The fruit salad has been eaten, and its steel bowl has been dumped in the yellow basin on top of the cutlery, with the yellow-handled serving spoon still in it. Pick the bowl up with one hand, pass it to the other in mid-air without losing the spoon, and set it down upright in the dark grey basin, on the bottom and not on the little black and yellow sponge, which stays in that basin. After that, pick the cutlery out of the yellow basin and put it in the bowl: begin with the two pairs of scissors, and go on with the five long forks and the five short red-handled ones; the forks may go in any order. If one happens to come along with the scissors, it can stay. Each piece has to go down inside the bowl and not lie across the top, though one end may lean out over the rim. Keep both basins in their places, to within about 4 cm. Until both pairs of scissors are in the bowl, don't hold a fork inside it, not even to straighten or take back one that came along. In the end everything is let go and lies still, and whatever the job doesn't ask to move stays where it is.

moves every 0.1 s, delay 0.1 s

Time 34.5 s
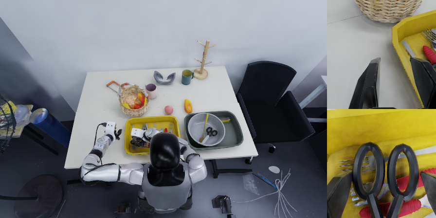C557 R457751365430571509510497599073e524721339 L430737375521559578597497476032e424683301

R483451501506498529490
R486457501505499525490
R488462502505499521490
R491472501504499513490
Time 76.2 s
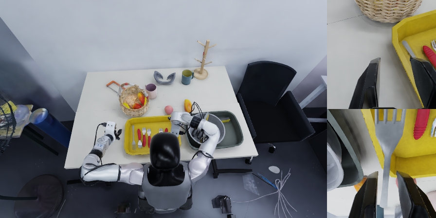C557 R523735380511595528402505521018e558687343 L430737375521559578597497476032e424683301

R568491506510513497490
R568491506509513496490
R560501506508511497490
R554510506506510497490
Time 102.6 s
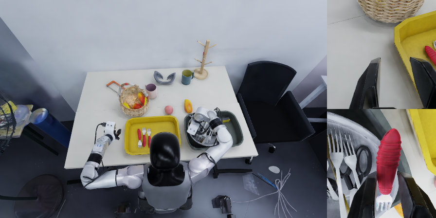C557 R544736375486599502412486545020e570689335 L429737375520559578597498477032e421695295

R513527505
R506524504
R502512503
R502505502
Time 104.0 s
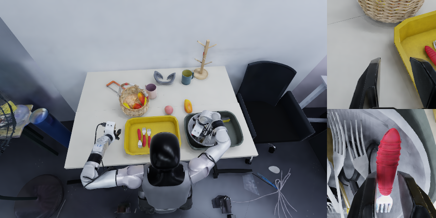C557 R549746377483598502413484547020e570694336 L429737375520559578597498477032e421695295

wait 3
R500500500501500500515
R500500500500500500515
R500499500500500500512
hold
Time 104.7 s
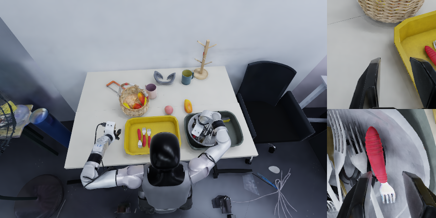C557 R549746377482598503413483547032e570694336 L429737375520559578597498477032e421695295

R498486499
R495472499
R477469497501497499495
R461476495501493498495
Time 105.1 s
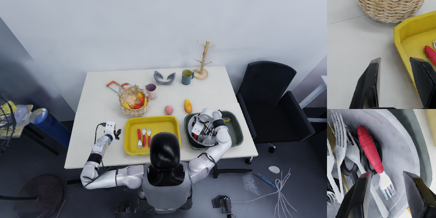C557 R548740377483599504413483546032e570691336 L429737375520559578597498477032e421695295

R445492492502488497500
R438504492503486496500
R432512492505485495500
R431512494506485494500
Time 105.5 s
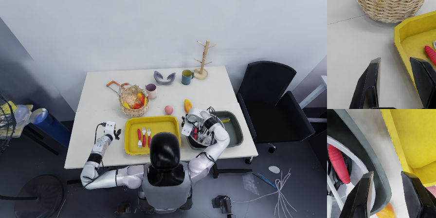C557 R529737374486599504407485533029e566689339 L429737375520559578597498477032e421695295

R431512495507485494500
R433512495507485493500
R435513496507485493500
R435512497507485493500
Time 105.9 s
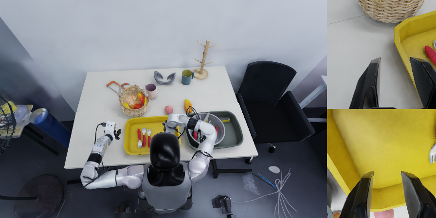C557 R503742369490599507401489511029e551692347 L429737375520559578597498477032e421695295

R442511500506488494500
R448510501506489495500
R465517504505493496500
R478524506504496497500
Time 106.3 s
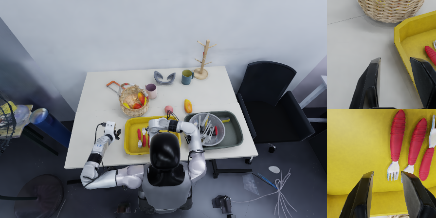C557 R482746365493599512400494493029e531694349 L429737375520559578597498477032e421695295

R493518507503499498500
R499510505
R502503504
R502503502
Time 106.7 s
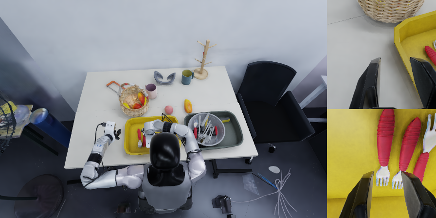C557 R478751367495599514401496491029e524697348 L429737375520559578597498477032e421695295

R501503501
R501502501
hold
hold
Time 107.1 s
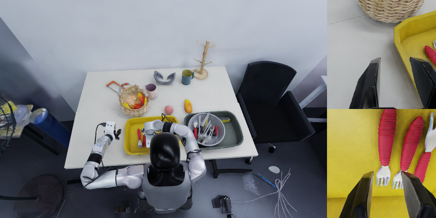C557 R478751367495599515401496490029e524697348 L429737375520559578597498477032e421695295

hold
R500513501500501500500
R500525502500502501500
R500528503
R501523505
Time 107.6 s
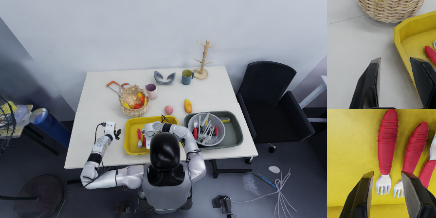C557 R478757367495599514400496491029e523700347 L429737375520559578597498477032e421695295

R500514504
R501508503
R501503502501500500494
R501502501501500500494
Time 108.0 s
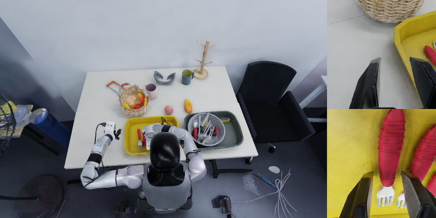C557 R477761368494599515400495492027e522703346 L429737375520559578597498477032e421695295

hold
hold
R501502499499500499477
R501502499499500499477
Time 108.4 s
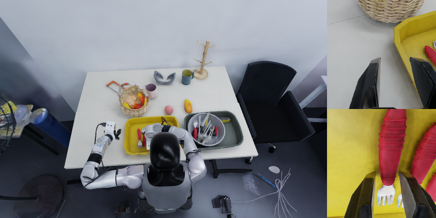C557 R478761368494599516400495492020e522703346 L429737375520559578597498477032e421695295

R500502499499500500483
R500502499500500500483
R500502499500500500483
R500502499
R500502499
R500502499
R500502499
R500502499
R500502499
R500502499
R500502499
R500502499
R500502499
R504485499
R507469498
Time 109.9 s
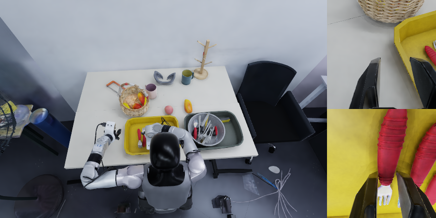C557 R478761369495599516400496492018e523702346 L429737375520559578597498477032e421695295

R527459496500503500490
R540459494501506501490
R559467493503509500490
R560473489504508500490
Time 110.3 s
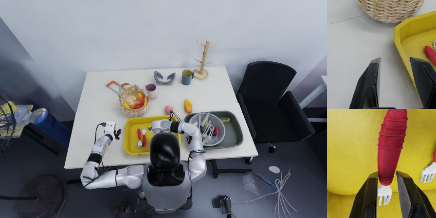C557 R492750371498598519400498501018e537696349 L429737375520559578597498477032e421695295

R564476490504509500490
R565478491504508500490
R566478493504508500490
R566479494505508500490
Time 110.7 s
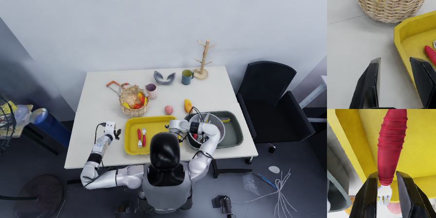C557 R517743370503597523401499516018e560689343 L429737375520559578597498477032e421695295

R565479495505508500490
R566480496505508500490
R567480497505508499490
R569480497505508499490
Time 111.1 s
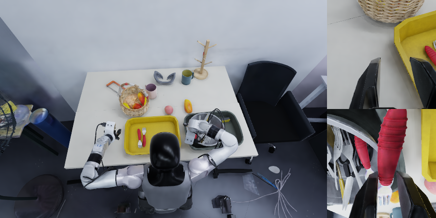C557 R543736369506596527404498529018e575684327 L429737375520559578597498477032e421695295

R570482499505509499490
R571485499504509499490
R561502500503507499490
R554517499502506499490
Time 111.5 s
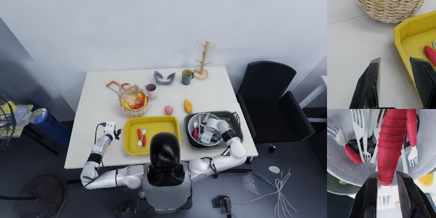C557 R567731369510594532408497540018e580682315 L429737375520559578597498477032e421695295

R536533499501503499490
R523539500
R511537501
R506532503
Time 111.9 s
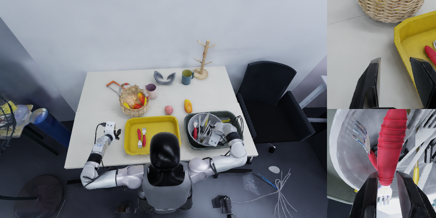C557 R578743369511594532410496543018e581683315 L429737375520559578597498477032e421695295

R503518502
R501507502e502507500
R502499502e502504497
R500495505
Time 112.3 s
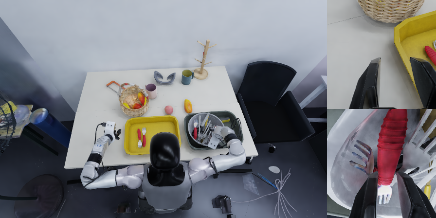C557 R579751368512594531410497543018e581686316 L429737375520559578597498477032e421695295

R500492507503500499490
R502495503
R502498501
hold
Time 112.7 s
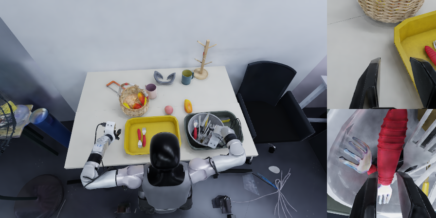C557 R579749369512594533410497543018e581686316 L429737375520559578597498477032e421695295

hold
hold
R500500500500500500514
R500500500500500500513
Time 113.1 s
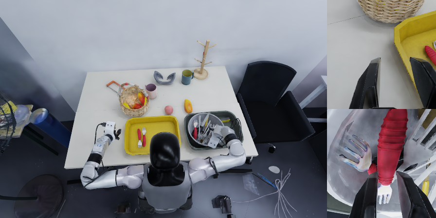C557 R579749369512594533410497543018e581686316 L429737375520559578597498477032e421695295

R500499500500500500511
hold
R499484499
R497469499
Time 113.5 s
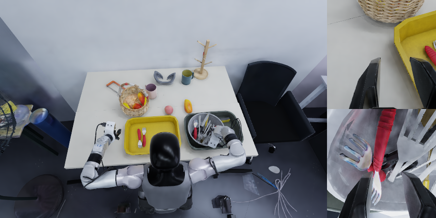C557 R579748369513593533410497543029e581686316 L429737375520559578597498477032e421695295

R478459500499498502500
R459458500498496503500
R438476499497492504500
R429494498496490505500
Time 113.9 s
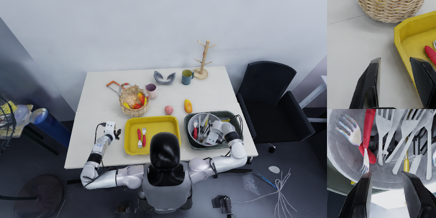C557 R572735370512594533409497541029e580683315 L429737375520559578597498477032e421695295

R423509499496489505500
R422512500497489505500
R423512500497490505500
R423512500497490505500
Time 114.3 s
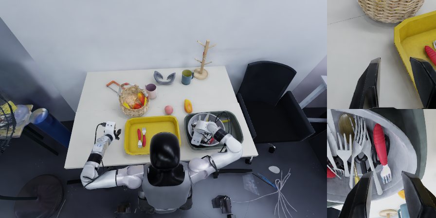C557 R542738368502596529404494526029e576688326 L429737375520559578597498477032e421695295

R425511500497490504500e471526545
R426512500497490504500e463526543
R427510503498491504500
R430509506499492503500
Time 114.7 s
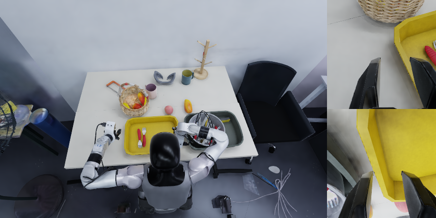C557 R515743366492597522401489512029e563696340 L429737375520559578597498477032e421695295

R430512504498491503500
R430513504498491503500
R430512505498491503500
R431512505499490503500
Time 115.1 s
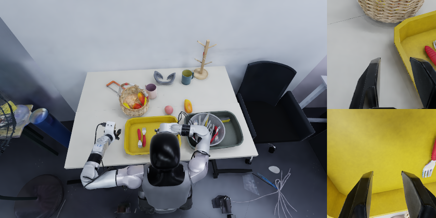C557 R492747364487598517401486502029e545701348 L429737375520559578597498477032e421695295

R442510505499491502500
R452509505499493502500
R473504505500496501500
R489501504
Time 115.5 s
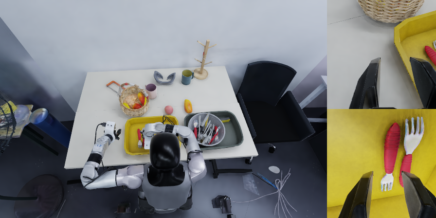C557 R472751364482597514402483493029e527702348 L429737375520559578597498477032e421695295

R499498503
R497498500
R497498499
R497498499
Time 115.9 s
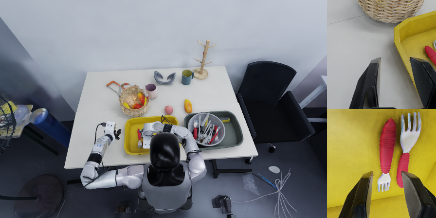C557 R471752366482597514402483493029e524702347 L429737375520559578597498477032e421695295

R498498499
R499499499
hold
hold
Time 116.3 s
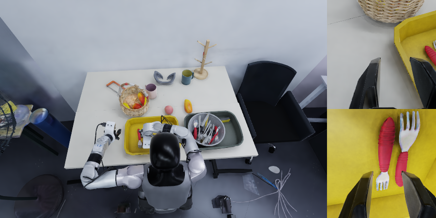C557 R471751366482597514402483492029e524702347 L429737375520559578597498477032e421695295

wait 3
R498511500500501501500
R496522501500502501500
R497527503
R500525506
R502517505
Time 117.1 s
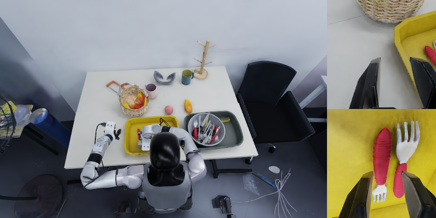C557 R469757365480597513402481493029e522705346 L429737375520559578597498477032e421695295

R502511503
R503506502
R503505501
R503504501
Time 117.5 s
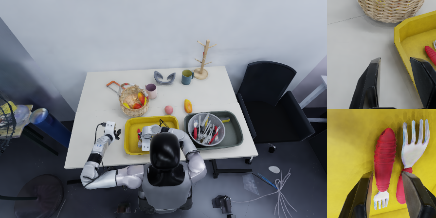C557 R468760365480597514402481493029e520706345 L429737375520559578597498477032e421695295

R503503501
R503504501501501499471
R502504501501500499470
R502503501501501499482
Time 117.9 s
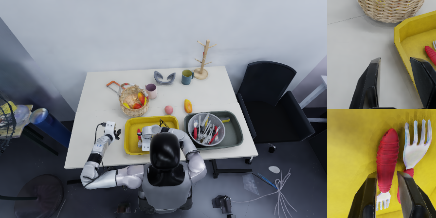C557 R469761366480597514402481493019e520706345 L429737375520559578597498477032e421695295

R502503501500500499482
R502503501500500500482
R502503500
R502503500
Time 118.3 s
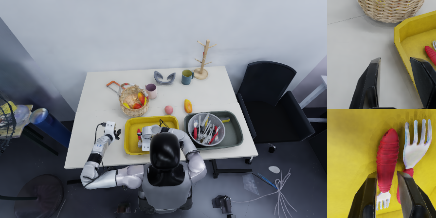C557 R468761366480597514402481493019e520706345 L429737375520559578597498477032e421695295

R503503500
R502503500
R502503500
R502503500
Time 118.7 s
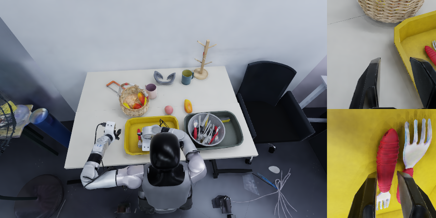C557 R468761366480597515402480493019e521706345 L429737375520559578597498477032e421695295

R502503500
R502503500
R502503500
R502503500
R505488500
R507473500
R523462500501502500490
R532458498501503502490
R550466499503505501490
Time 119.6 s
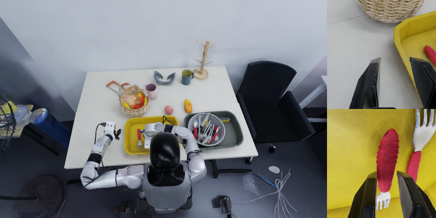C557 R476753369483597518401484496019e528703347 L429737375520559578597498477032e421695295

R552474496503504502490
R557478496504505502490
R557477498504505502490
R558477500505504502490
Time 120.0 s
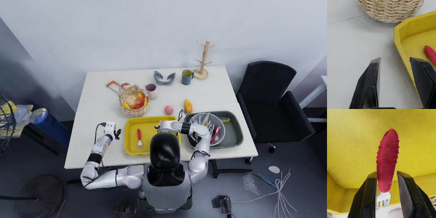C557 R499746371487596523401485506019e550698347 L429737375520559578597498477032e421695295

R559478501505504502490
R559478501505504502490
R558478502505504502490
R558479502505504502490
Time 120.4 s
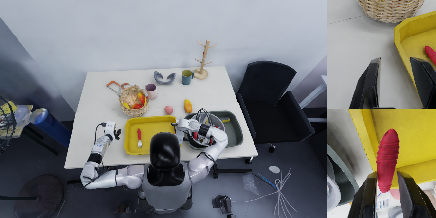C557 R523739373490595530402485514019e568693337 L429737375520559578597498477032e421695295

R558481503505504502490
R555492504505504502490e518495469
R552503506505503502490
R537517507505501501490
